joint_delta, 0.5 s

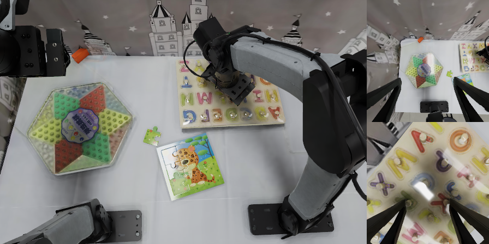R joints 27 110 75 -49 16 72, 349 -110 44, 20 -21 -96, -73 -69 0, 80. L joints 12 76 98 -84 6 10, 271 271 314, 47 0 -88, 0 -100 0, 98. Camera 10 38 684, 35 -3 -94, -4 -100 1

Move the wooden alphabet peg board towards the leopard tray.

R508523493528537544489
